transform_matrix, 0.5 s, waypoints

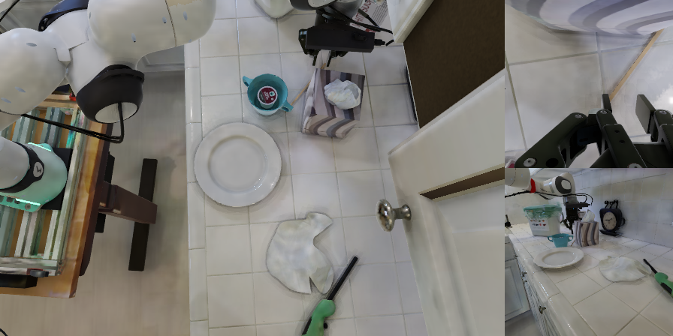R 722 317 47, 0 -15 -99, -100 3 -1, 32. Camera 574 -157 824, -1 23 -97, 100 6 0
matrix: -0.031 -1.000 0.003 0.722 -0.988 0.030 -0.149 0.317 0.149 -0.008 -0.989 0.047; gripper: 0.032

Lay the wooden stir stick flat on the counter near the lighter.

matrix: -0.020 -1.000 -0.011 0.724 -0.989 0.022 -0.143 0.313 0.143 0.008 -0.990 0.043
